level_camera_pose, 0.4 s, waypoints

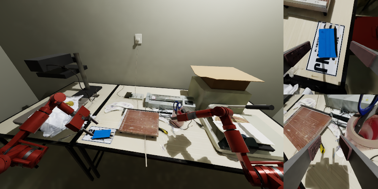R 254 550 534, -46 70 54, 87 23 45, 43. L -350 582 465, 52 85 3, 6 0 -100, 94. Base. Camera 679, 0 53 85, 100 0 0
R564637383454570554587523545043 L412646366552585503506500400094 B500500500

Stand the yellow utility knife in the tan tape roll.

R553655372446573542562501578043
